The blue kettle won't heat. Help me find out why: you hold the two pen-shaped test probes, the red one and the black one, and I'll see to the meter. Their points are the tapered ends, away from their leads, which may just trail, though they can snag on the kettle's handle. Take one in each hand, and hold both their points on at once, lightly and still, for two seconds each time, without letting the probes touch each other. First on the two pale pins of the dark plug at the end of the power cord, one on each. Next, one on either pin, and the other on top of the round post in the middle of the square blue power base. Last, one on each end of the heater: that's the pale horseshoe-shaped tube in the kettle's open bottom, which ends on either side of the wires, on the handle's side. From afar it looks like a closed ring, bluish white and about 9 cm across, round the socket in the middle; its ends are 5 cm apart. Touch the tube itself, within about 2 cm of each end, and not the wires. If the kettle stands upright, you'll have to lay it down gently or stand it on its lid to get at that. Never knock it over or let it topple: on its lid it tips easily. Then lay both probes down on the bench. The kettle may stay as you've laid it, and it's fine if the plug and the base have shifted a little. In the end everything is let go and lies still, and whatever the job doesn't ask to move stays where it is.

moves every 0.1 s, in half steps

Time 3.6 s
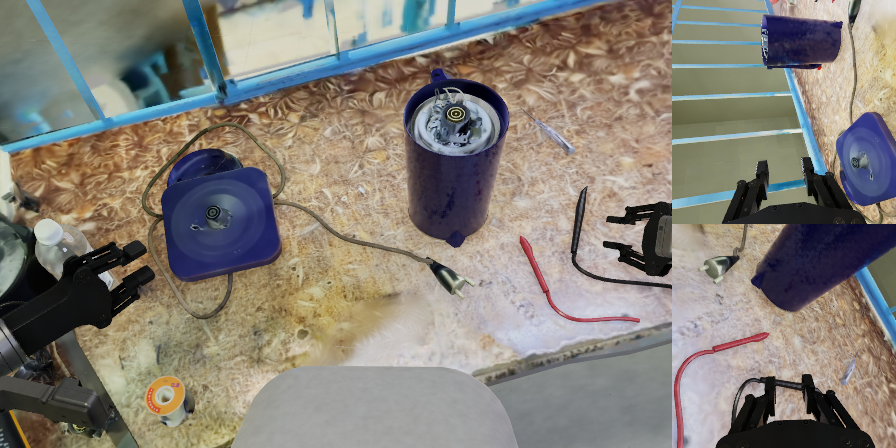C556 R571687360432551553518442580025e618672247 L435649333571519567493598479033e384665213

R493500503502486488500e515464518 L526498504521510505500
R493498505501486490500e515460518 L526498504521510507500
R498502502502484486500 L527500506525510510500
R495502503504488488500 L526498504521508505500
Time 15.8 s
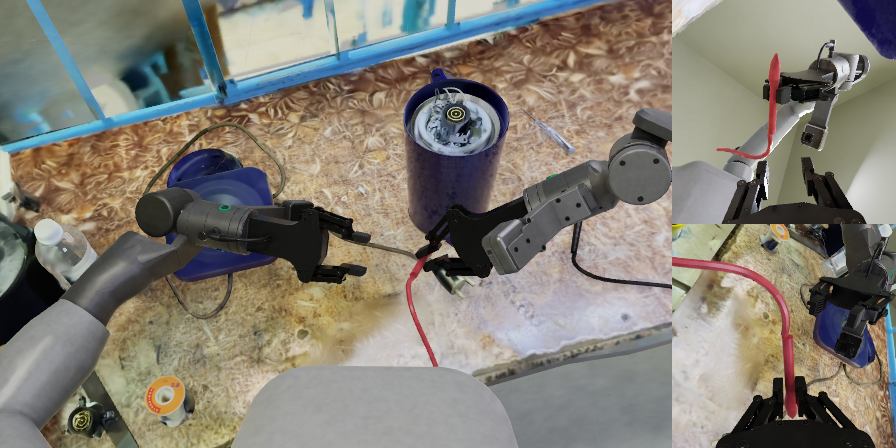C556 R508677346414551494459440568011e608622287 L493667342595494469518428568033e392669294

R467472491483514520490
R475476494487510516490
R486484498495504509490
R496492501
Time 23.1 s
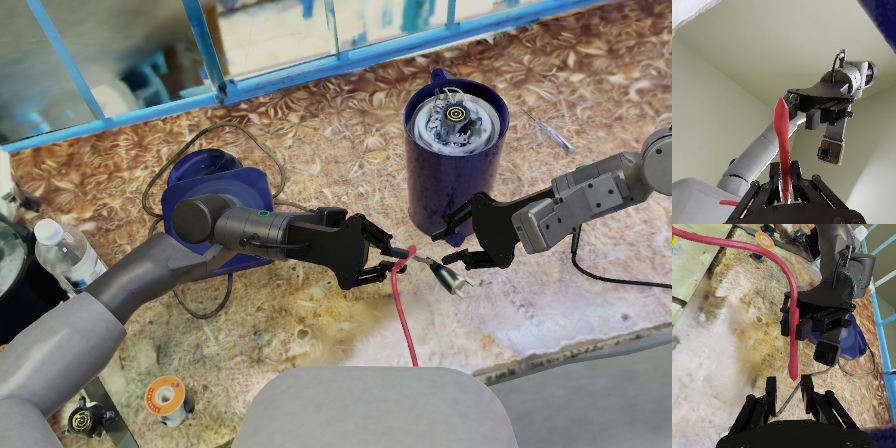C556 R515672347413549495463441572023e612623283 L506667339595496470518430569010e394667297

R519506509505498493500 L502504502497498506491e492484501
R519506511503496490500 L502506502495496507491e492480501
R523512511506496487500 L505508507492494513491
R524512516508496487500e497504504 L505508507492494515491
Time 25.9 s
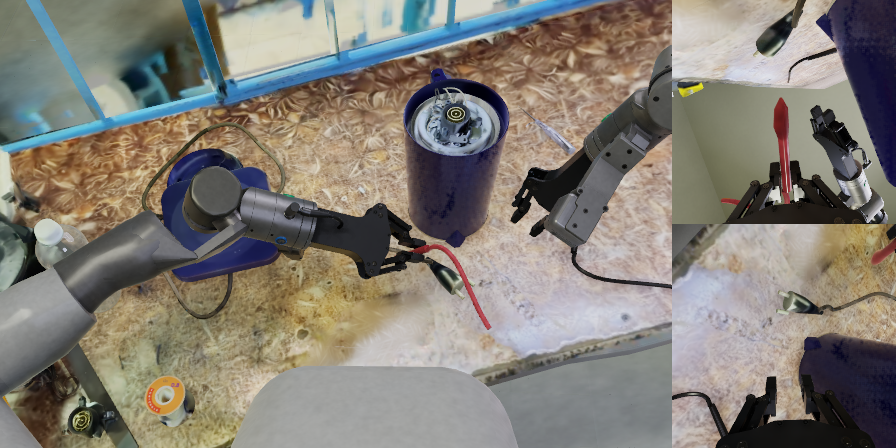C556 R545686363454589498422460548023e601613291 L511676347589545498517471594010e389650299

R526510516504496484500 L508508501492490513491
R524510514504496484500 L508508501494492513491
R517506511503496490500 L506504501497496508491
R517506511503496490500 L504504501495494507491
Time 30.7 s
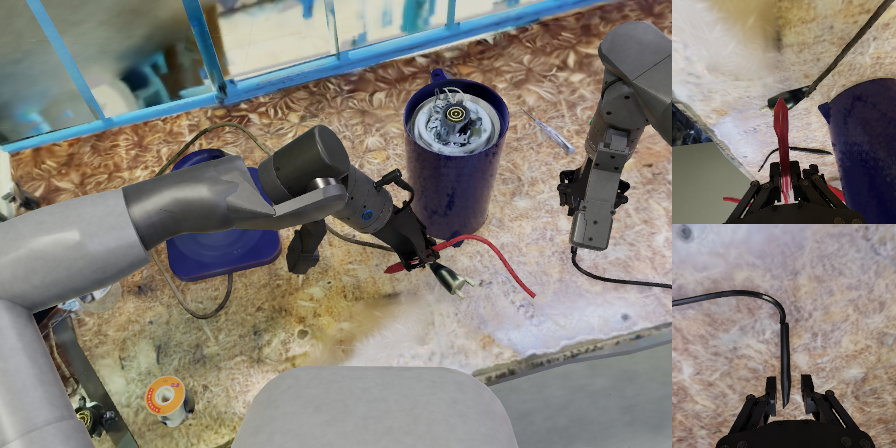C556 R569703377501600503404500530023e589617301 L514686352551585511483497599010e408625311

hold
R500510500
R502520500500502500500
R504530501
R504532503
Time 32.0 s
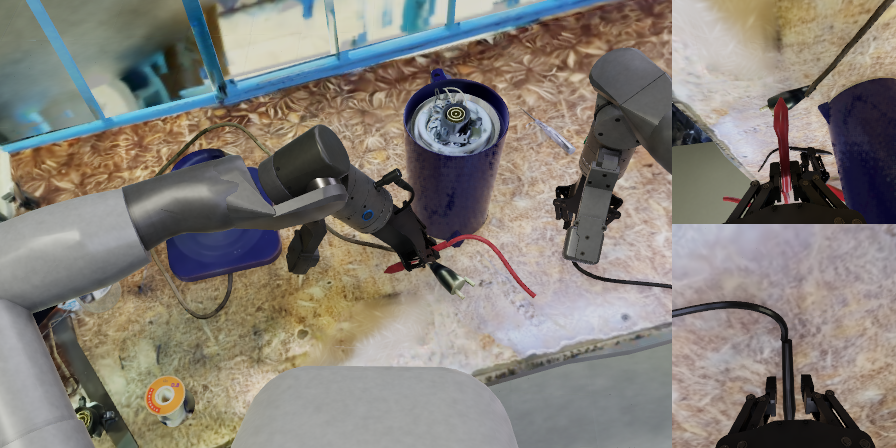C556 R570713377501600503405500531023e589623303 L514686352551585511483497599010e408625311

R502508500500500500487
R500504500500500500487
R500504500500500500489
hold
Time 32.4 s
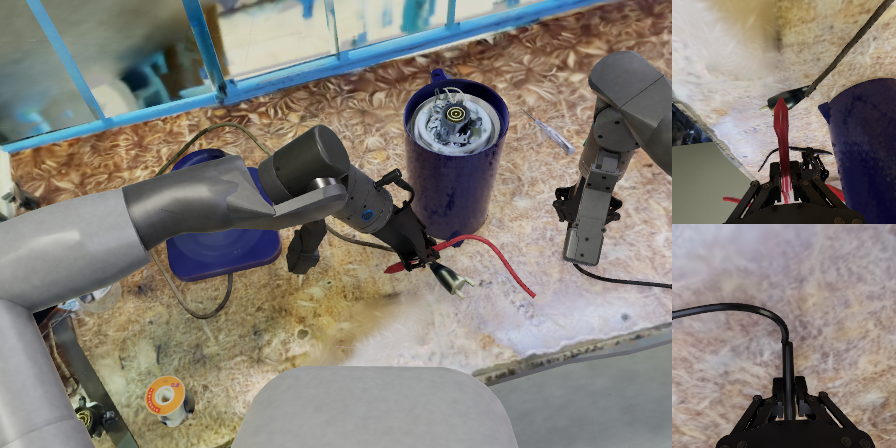C556 R570714377501600503405500531012e589624303 L514686352551585511483497599010e408625311

R500504500500500500489
R500504500500500500489
R502502500500500500490
R502502498
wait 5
R500490498
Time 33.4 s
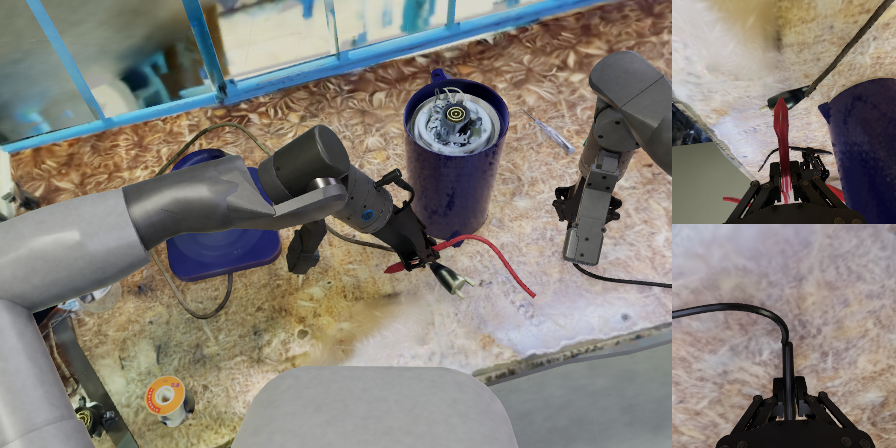C556 R570714377500600503405499531011e590623303 L514686352551585511483497599010e408625311

R500480498
R499472494
R498470490 Le503480496
R498470486 Le505476495
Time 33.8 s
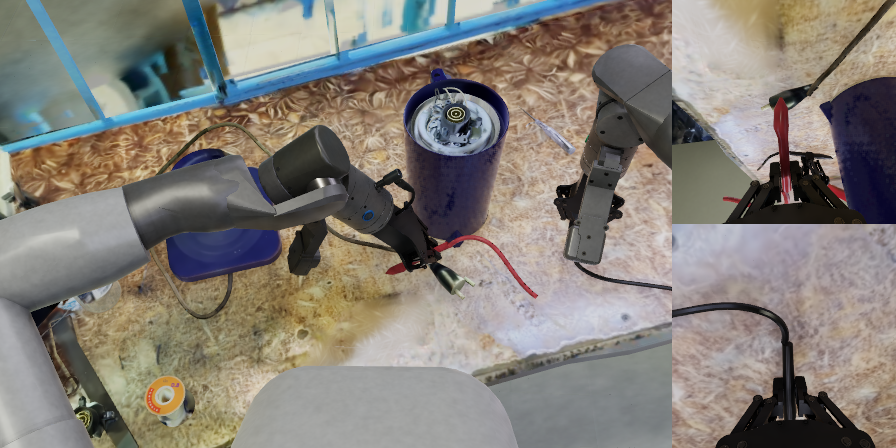C556 R569710376501600503405500531011e591621302 L515686352552585511484498599010e408624311

R498470484 L498502502
R498476490
R496484485
R495490477
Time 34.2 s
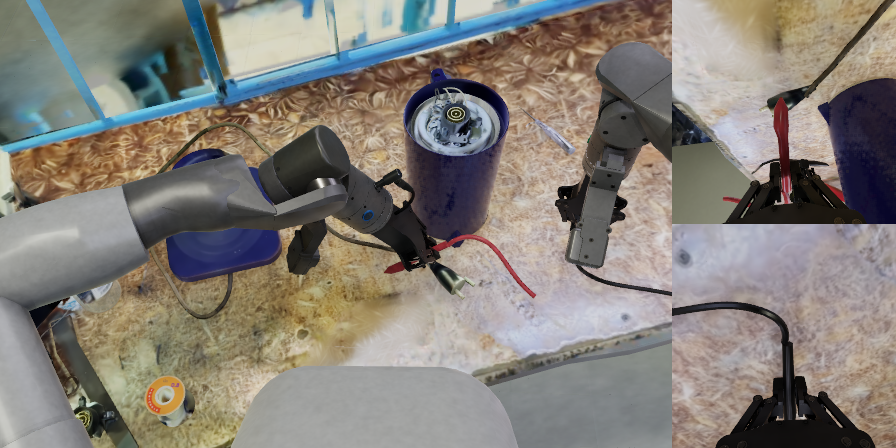C556 R569707372501600503405500531011e593618299 L514686352551585511483497599010e408622311

R496490471 Le505476495
R494490473 Le505476495
R494490473 L495500503
R494490473
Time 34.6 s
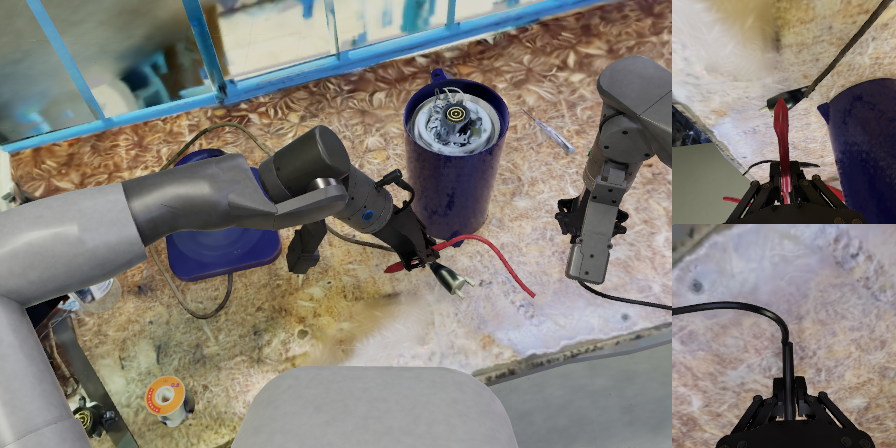C556 R567706366501600503405500531011e597616296 L514686353551585511483497599010e409620310

R495490479
R495490479
R496492475
R494492473 Le505484497
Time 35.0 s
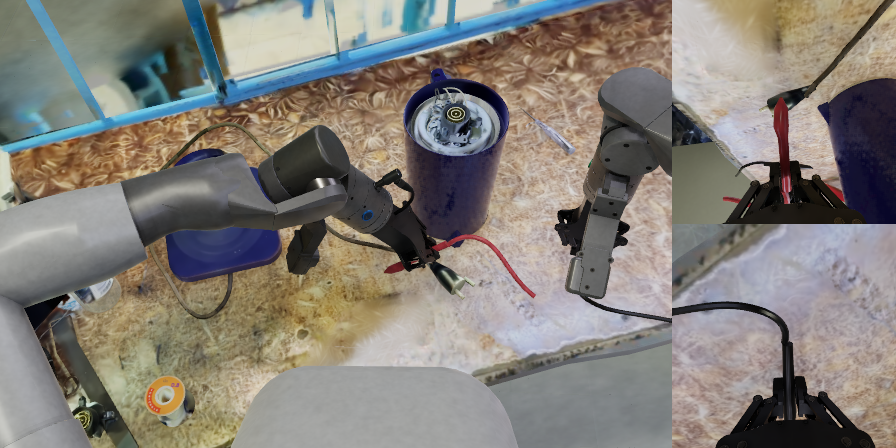C556 R566705361501600503405500531011e600614293 L514686352551585511483497599010e409619310

R494490473 Le505482497
R494490473
R494490471
R495492479
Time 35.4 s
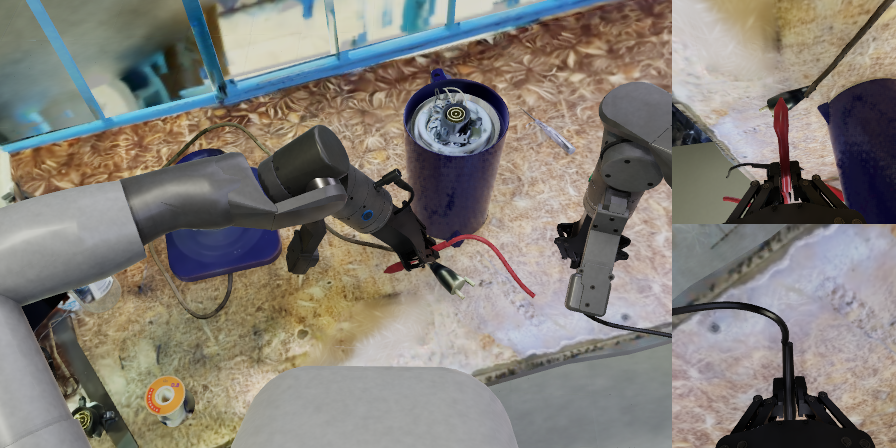C556 R565704356501600503405500531011e603613289 L514686353551585511483497599010e409618310

R495492479
R493492477499500504490
R490492472
R492492473501500504490
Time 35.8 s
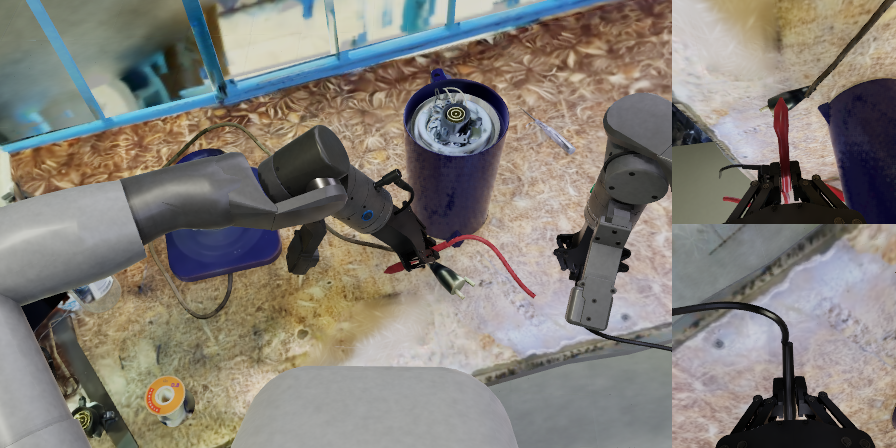C556 R564703351499600502405498531011e605612287 L514686352551585511483497599010e409617310

R490492472501500506490
R492492474 Le505488497
R485494478502502514490 Le505488497
R479496479502502525490
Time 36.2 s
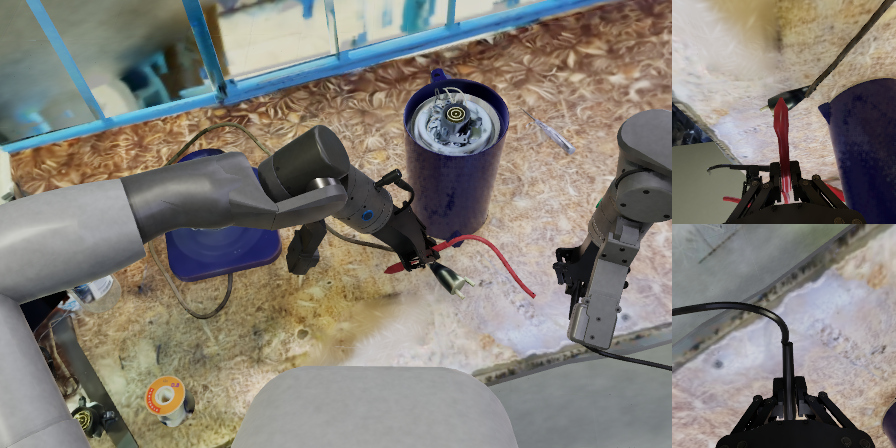C556 R560703345490599503406490532011e610613281 L514686352551585511483497599010e409616309

R483496481502500527490
R483496481502500525490
R481498479502502527490
R481498481500502524490
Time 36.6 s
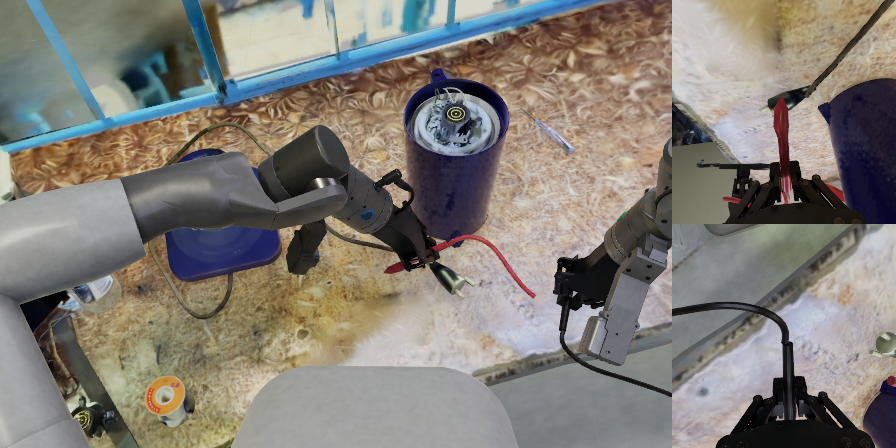C556 R557702341472596504410472532011e616618274 L514686352551585511483497599010e409616309

R481496481500502524490
R479496479502500527490
R481496477502500527490e526536461
R483496477502502525490 L504496503500498498491
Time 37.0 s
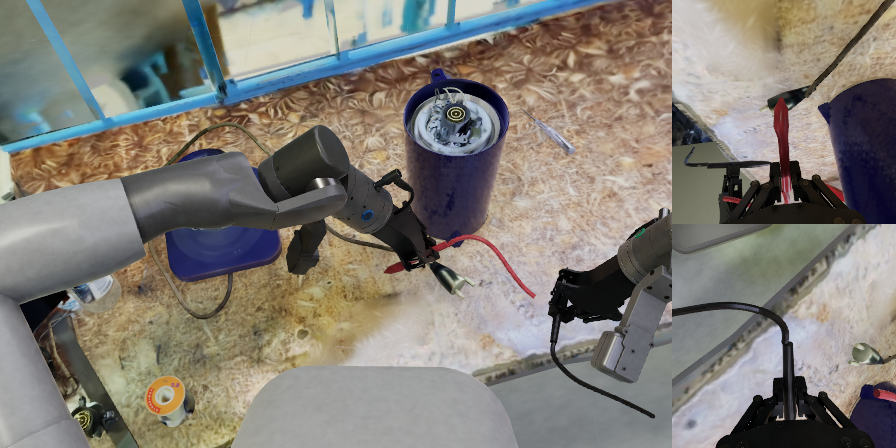C556 R553702338457590505415458532011e620623268 L514686352551585511483497599010e409616309

R481494477502502525490 L507492505499498496491
R481494475500502524490 L509490505499496494491
R488496486500500516490 L506492503
R488496486500500514490 L508492501499498496491
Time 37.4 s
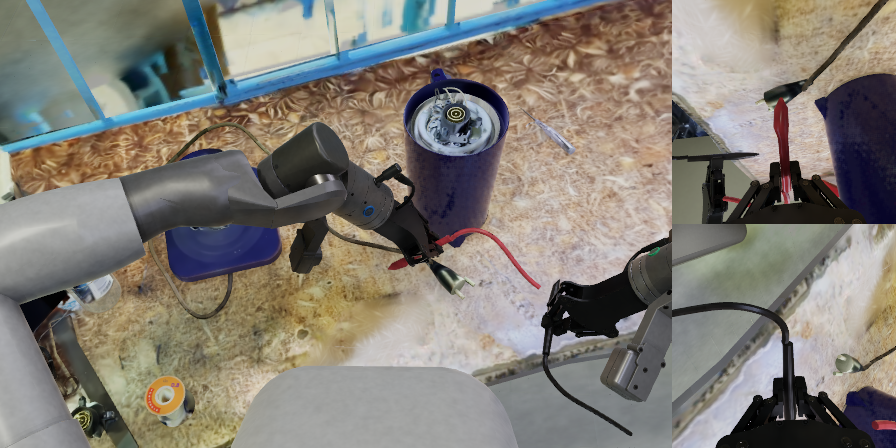C556 R549701334444583506423445533011e623628262 L515685354553584512481498598010e409616309

R484494484501502518490 L514488504497496493491
R481494477501502520490 L517484509499494492491
R483494479501502518490 L517486507499496494491
R480494483502502516490 L516490502499498496491
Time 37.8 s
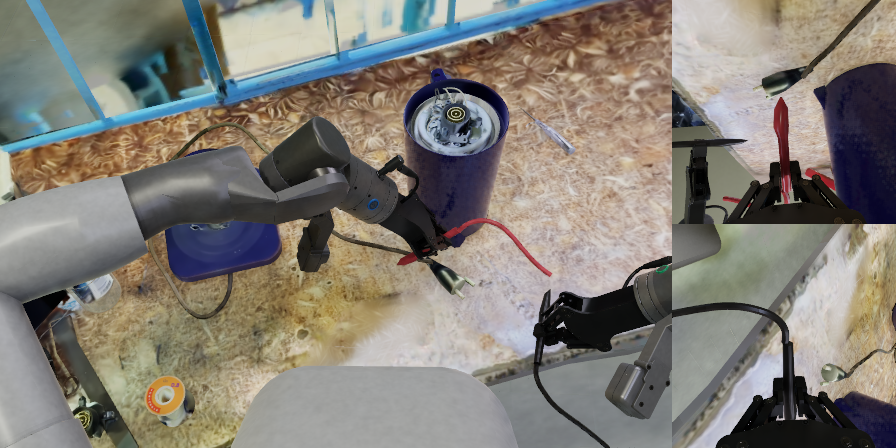C556 R546700330434574508432435534011e625631257 L518682355556582513478500597010e410617310

R476494484500502514490 L516492500501498496491
R474494484500502514490 L516492498
R474494486500502516490 L517492496501498496491
R474496486500502516490 L517490496
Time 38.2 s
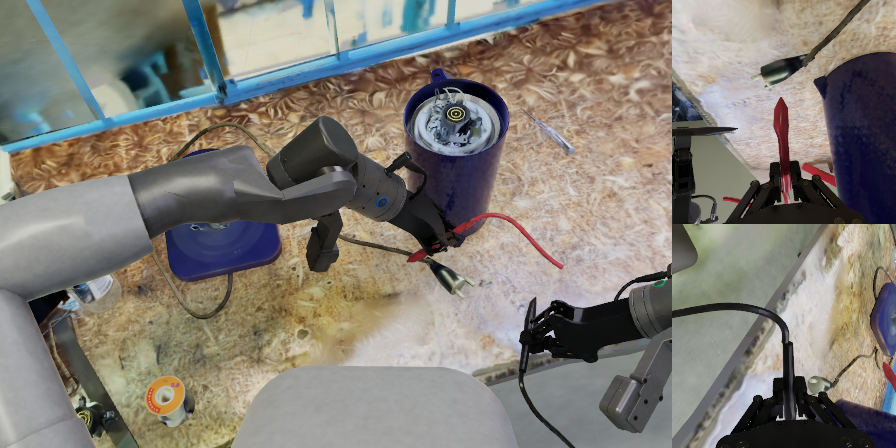C556 R540699327425566510441427534011e625633254 L521680355558580515476500597010e411617311

R485498490499500508490 L511494496
R485498494499502508490 L511496496
R476494498499502510490 L510496498500500498491
R472494498497502510490 L512494498
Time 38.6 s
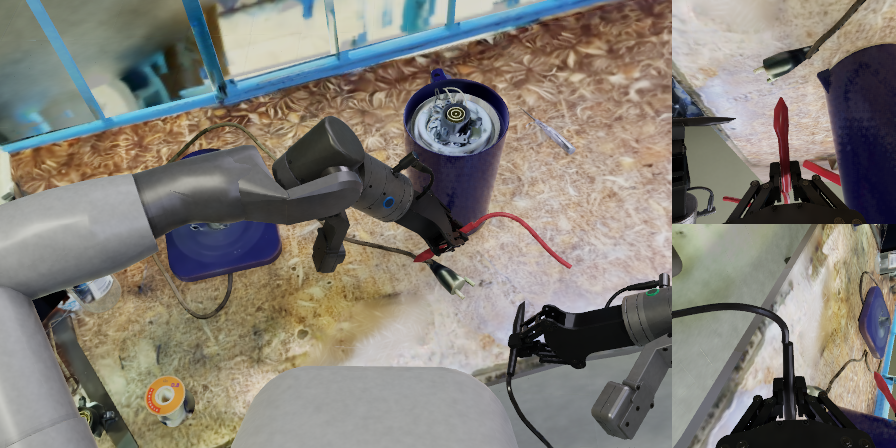C556 R536698326421561510446424536011e625633254 L523680355559580515476500597010e412617311

R470492498499504510490 L514494498
R468492495498504512490 L515492496500500498491
R470494496498502512490 L513492496
R480496497499500508490 L509496497
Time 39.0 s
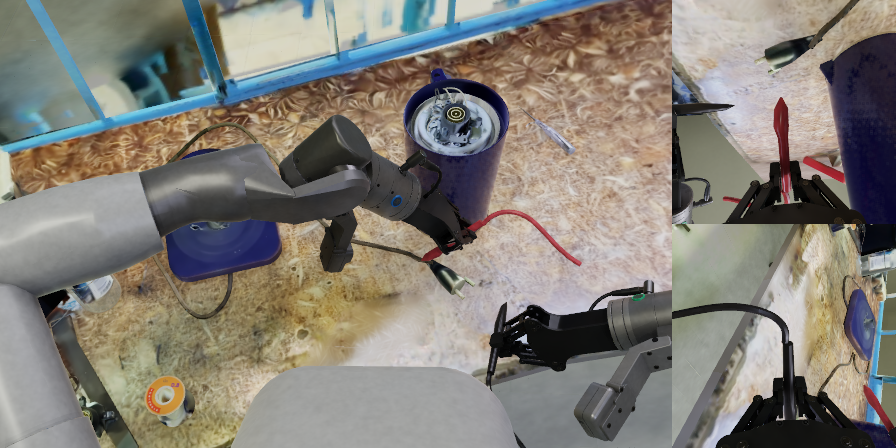C556 R531697326417555512453420538011e625633255 L526678354559579515475500597010e413617312

R481496503497502506490 L510498498
R476494511497504506490 L512496498
R472492512497504508490 L515496496
R472492512497504508490e497510518 L512496498
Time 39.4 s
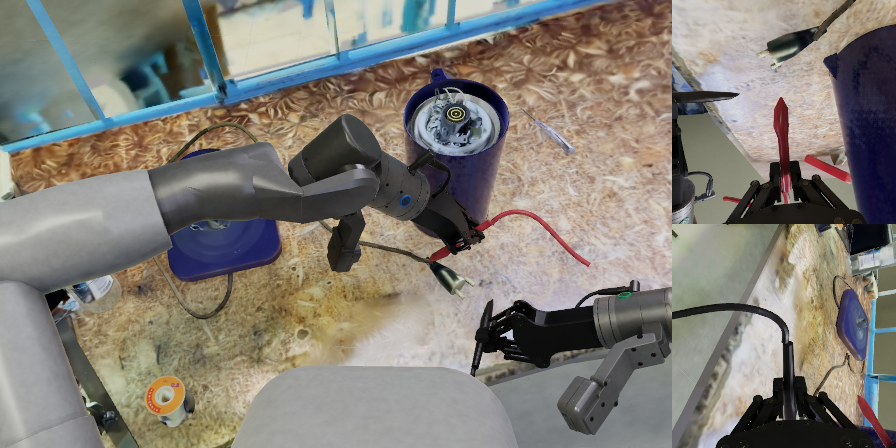C556 R526696328415551513458419541011e624633258 L528678354559579515476500597010e415616312

R474494512497504508490e495510519 L512496498
R474494512497504508490 L512496498
R480496509497502506490 L510498498502502500491
R482498511497502506490 L512498498
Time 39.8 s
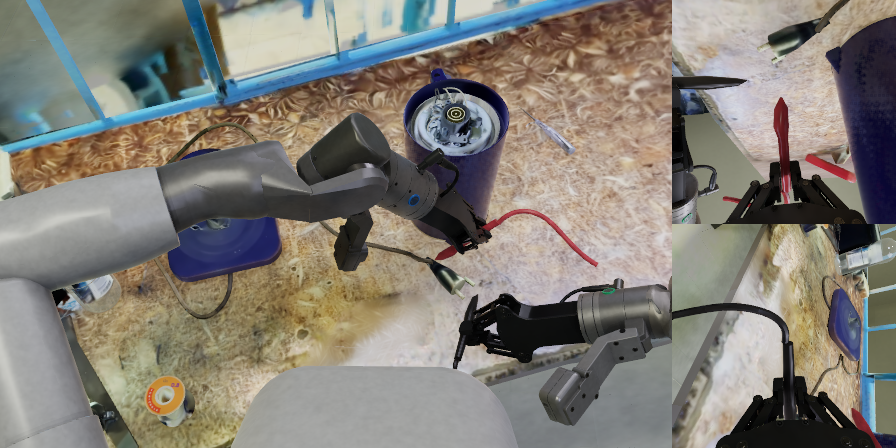C556 R521695330413547514463418544011e624634262 L530677354559579515476499597010e417616313

R479500517497504506490 L516498498502502502491
R475502519497504506490 L520498499
R475502517497504508490 L520498499501502504491
R482502513497502506490 L514498498
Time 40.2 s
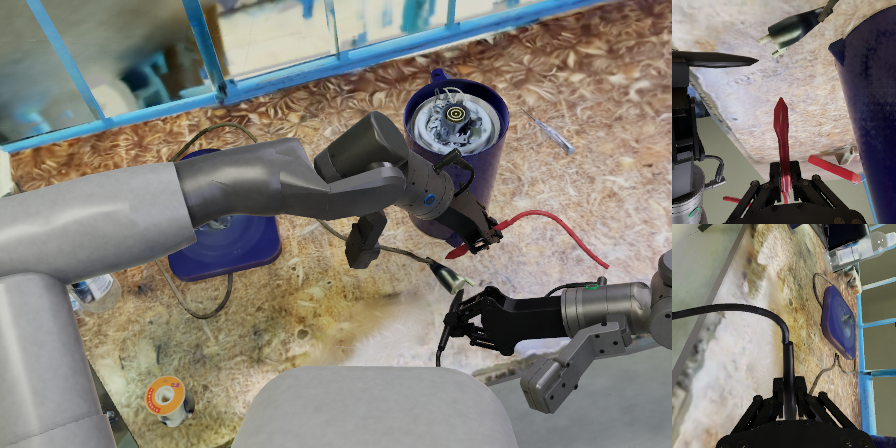C556 R517695333411543515468418546011e622634266 L534677354558580515477498597010e421615314

R491506507 L520500499501502504491
R497508504 L526502502501502504491
R500512502 L528502502501504504491
R500506502 L524506504501502506491
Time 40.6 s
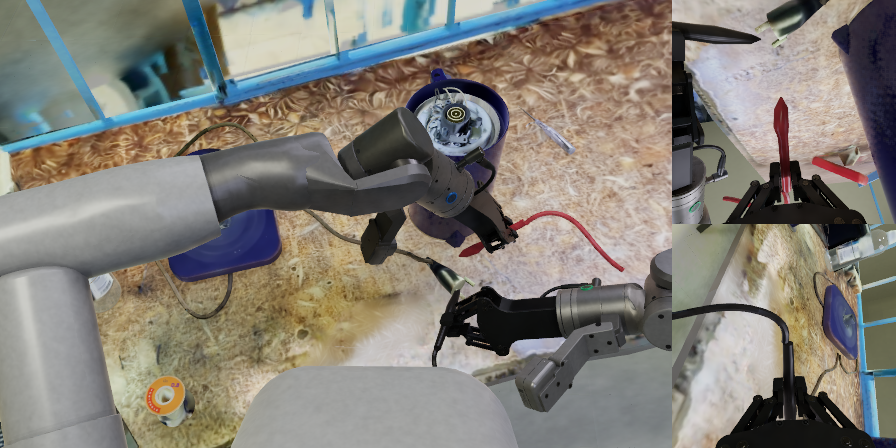C556 R516697334411543515468417547011e621635268 L538678354556582515479496598010e426615315

L523512506501502506491
L523514506501502506491
L517520507
L515524506499502504491
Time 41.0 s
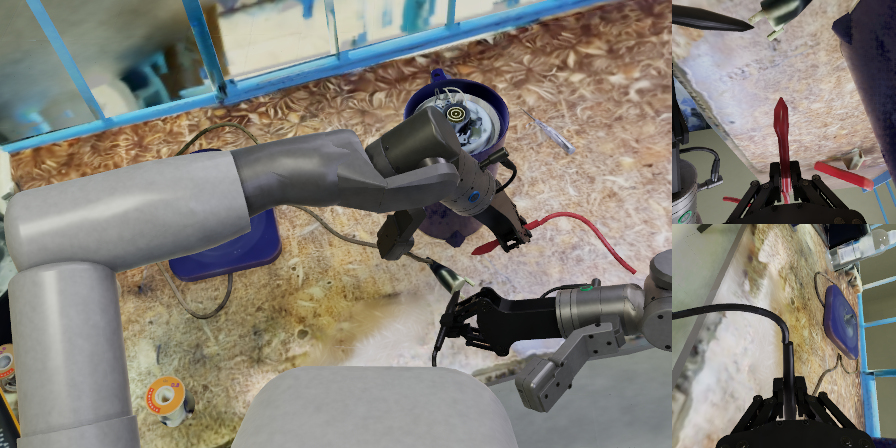C556 R516697334411543515468418547011e621635268 L543681355553584515480494598010e433614316

L513526506e528496502
L510526503498502502491e520498501
L501528504
L501526504500502502491
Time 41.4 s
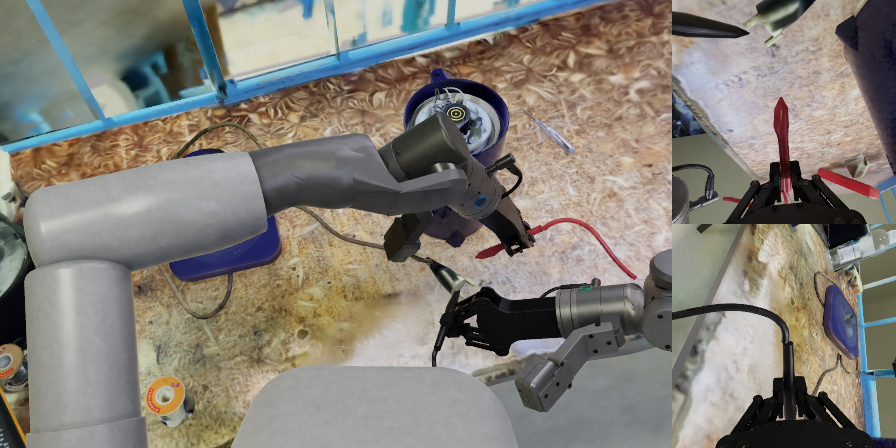C556 R516697334411543515468418547011e621635268 L545685356552584514481495598010e436615317

L500520500
L500518500
L500520500498500500491
L500522500
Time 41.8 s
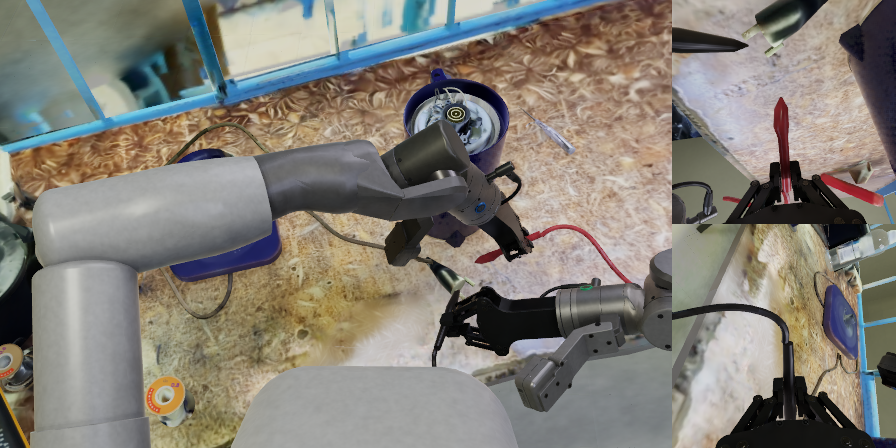C556 R516697334411543515468418547011e621635268 L545689356552585514482495598010e437616318

L500520500498502502491
L500516500
L500514500
L500514500
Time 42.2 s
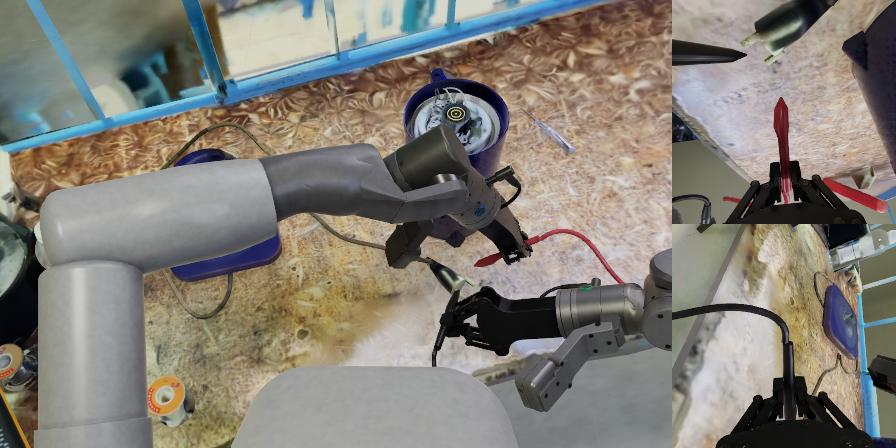C556 R516697334411543515468418547011e621635268 L545692357551585513483496598010e438618318

L500514500
L500514500e497518506
L500512500e497518506
L500508498496500499491
